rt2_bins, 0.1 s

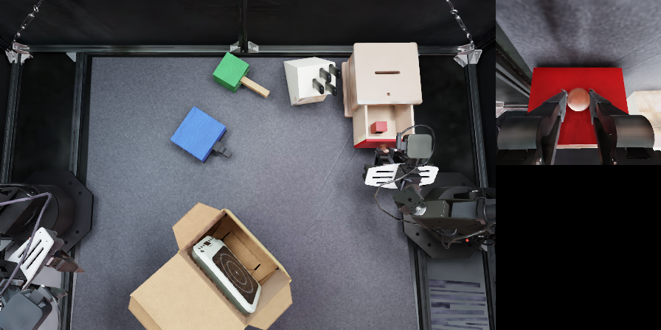R 152 -333 53, 70 3 -71, -3 100 1, 22. L -121 309 233, -29 -38 -88, 82 -57 -2, 41. Camera -3 -1 857, 14 0 -99, 0 -100 0

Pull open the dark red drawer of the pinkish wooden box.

0 126 128 128 128 128 128 255 128 128 128 128 128 128 62
